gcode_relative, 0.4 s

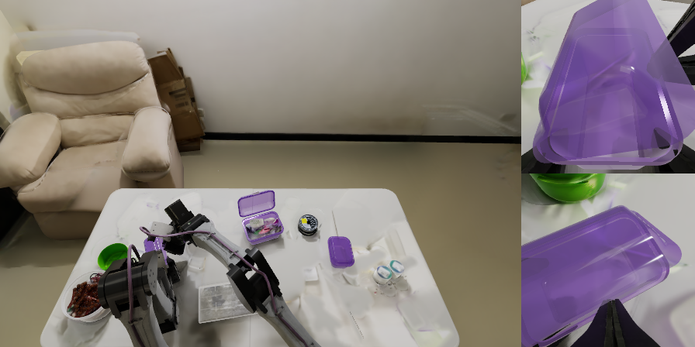R 399 314 57, 8 68 -73, 100 -4 7, 0. L 348 330 24, 84 40 -38, 43 -90 0, 54. Camera -55 -18 911, 68 0 -73, 0 -100 0

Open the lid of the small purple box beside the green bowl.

T1 G91 G1 X0.1 Y0.2 Z-0.2
T2 G91 G1 X0.0 Y0.0 Z0.0 A0.0 B0.0 C0.0 S45.1
